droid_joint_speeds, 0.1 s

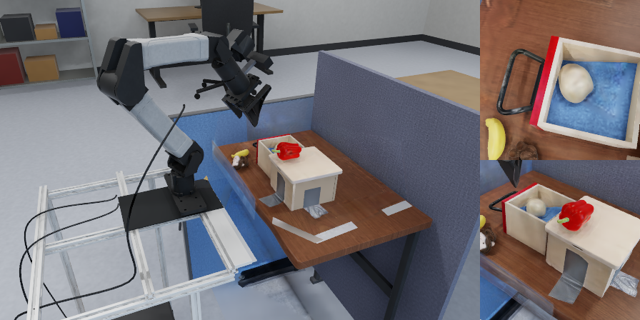R joints 21 55 52 -50 6 7, 215 72 185, 59 12 -80, 21 -98 1, 73. Camera -180 -842 613, 33 81 -49, 92 -38 0

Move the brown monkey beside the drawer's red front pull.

[0.45, -0.11, -0.23, -0.07, 0.11, 0.28, 0.01]
